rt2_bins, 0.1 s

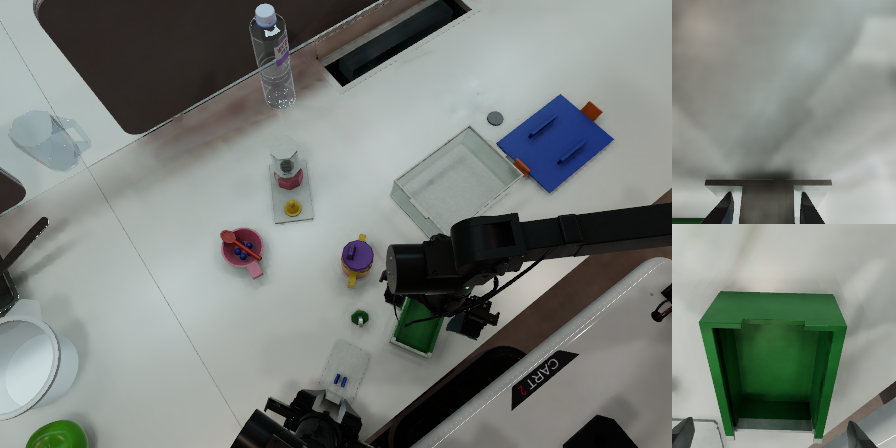R 227 104 68, -9 14 -99, -85 -53 0, 76. L 208 292 18, 26 -44 -86, 85 52 0, 32. Camera 206 291 772, 30 -21 -93, -57 -82 0

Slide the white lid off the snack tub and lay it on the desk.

0 129 126 129 128 127 129 40 128 129 130 129 129 128 144
